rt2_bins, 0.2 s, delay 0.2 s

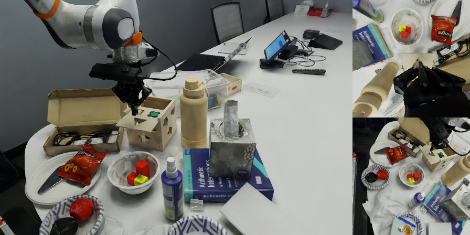R 488 178 176, -1 1 -100, -31 95 1, 0. Camera 69 -349 558, 65 55 -53, 63 -78 -4

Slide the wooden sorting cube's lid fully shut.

0 124 127 111 128 128 128 255
